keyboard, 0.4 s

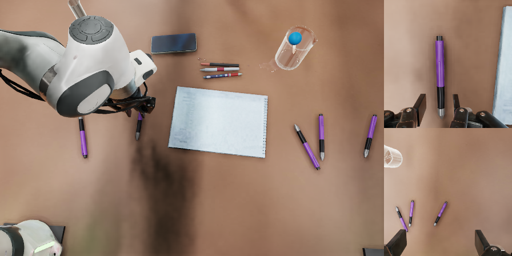R 607 298 388, -1 100 -7, 100 2 2, 88. L -163 675 286, 1 100 -1, 100 -1 -8, 38. Camera 748, 0 94 33, 100 0 0

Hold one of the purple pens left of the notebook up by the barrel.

R> a46 f16 s6 i1 e4 j1 x54 L> f28 w27 x8
